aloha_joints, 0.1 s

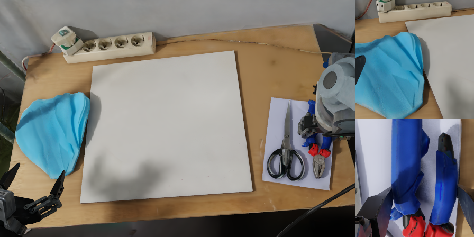R joints 32 37 -97 82 138 -37 32, 534 -362 19, 17 -1 -99, -9 -100 -1, 57. L joints 102 -74 -32 -128 -13 13 0, 419 208 135, 96 -14 -26, -15 -99 0, 101. Camera 153 -189 849, 46 15 -88, 6 -99 -14
[1.780, -1.292, -0.551, -2.238, -0.225, 0.219, 0.000, 1.00, 0.566, 0.644, -1.696, 1.430, 2.414, -0.654, 0.554, 0.56]

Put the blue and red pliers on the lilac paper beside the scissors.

[1.780, -1.292, -0.551, -2.238, -0.225, 0.219, 0.000, 1.00, 0.609, 0.674, -1.782, 1.426, 2.435, -0.623, 0.521, 0.69]
